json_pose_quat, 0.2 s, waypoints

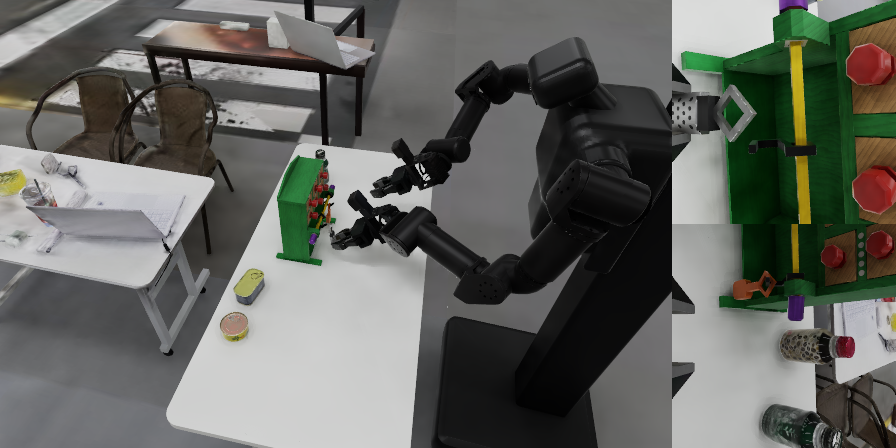R 473 -175 129, 82 -1 -57, -2 -100 0, 35. L 553 22 61, 80 1 -60, -2 -100 -4, 28. Camera 330 950 1042, 17 -70 -69, -97 -24 0
{"right": {"position": [0.473, -0.175, 0.129], "rotation": [0.004, 0.886, -0.008, 0.464], "gripper": 0.035}, "left": {"position": [0.553, 0.022, 0.061], "rotation": [0.013, -0.894, 0.018, -0.447], "gripper": 0.028}}

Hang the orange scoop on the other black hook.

{"right": {"rotation": [0.005, 0.886, -0.008, 0.464]}, "left": {"position": [0.553, 0.009, 0.062], "rotation": [0.010, -0.891, 0.006, -0.453], "gripper": 0.000}}
